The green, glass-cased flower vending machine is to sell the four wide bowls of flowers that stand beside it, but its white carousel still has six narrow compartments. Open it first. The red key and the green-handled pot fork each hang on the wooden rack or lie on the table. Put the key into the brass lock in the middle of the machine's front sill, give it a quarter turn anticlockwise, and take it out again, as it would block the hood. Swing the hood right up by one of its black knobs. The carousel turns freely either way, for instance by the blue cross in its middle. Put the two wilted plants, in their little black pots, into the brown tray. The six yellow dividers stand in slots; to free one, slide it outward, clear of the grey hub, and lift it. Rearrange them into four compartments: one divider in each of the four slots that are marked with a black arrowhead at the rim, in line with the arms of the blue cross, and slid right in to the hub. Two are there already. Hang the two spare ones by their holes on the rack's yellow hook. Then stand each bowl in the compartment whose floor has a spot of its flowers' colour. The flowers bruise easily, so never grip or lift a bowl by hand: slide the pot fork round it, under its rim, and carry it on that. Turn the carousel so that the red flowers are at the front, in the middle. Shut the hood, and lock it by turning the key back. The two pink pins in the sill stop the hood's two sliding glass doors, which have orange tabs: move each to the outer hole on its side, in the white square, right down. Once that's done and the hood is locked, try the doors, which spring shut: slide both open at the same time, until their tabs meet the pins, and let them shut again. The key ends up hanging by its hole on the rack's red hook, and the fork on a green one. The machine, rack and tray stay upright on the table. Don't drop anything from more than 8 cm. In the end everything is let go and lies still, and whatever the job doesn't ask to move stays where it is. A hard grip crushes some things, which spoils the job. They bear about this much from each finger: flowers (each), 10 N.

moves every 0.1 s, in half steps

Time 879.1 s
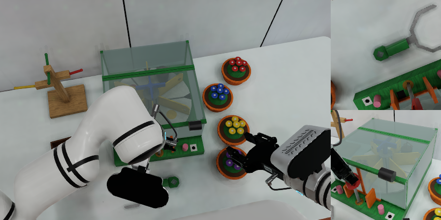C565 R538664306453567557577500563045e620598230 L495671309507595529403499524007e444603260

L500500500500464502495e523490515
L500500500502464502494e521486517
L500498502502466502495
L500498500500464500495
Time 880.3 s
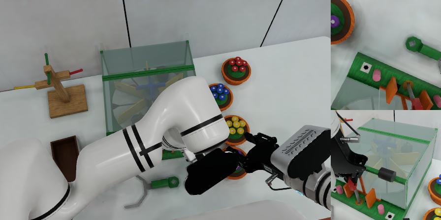C565 R538664306453567557577500563045e620598230 L494671309482595524418499442006e462596266

L500498502500464502495
L500498502498464502495
L502498500500466500495
L502498498500466500495
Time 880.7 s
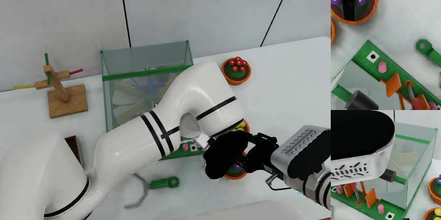C565 R538664306453567557577500563045e620598230 L494671309476596518437499422006e468592268

L502498498500470502495e524468511
L502498498500476502495e520466512
L502496500500488500495
hold
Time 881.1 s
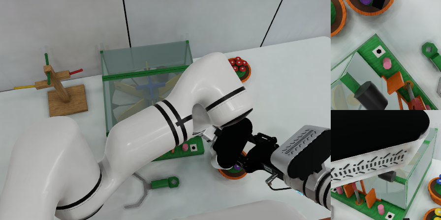C565 R538664306453567557577500563045e620598230 L494671309473595514449498414006e472588269

hold
hold
L500482500502508500495
L498466500502514500494
L492450498502510500494
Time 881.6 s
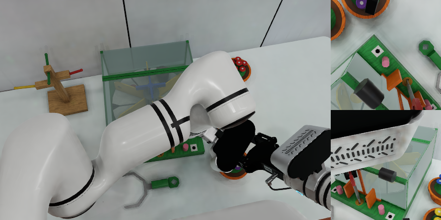C565 R538664306453567557577500563045e620598230 L494666309474595517443499418007e470587270

L488436498504504503494
L492458498e488468516
L490458498505502505494e488464516
L485440495507504508494
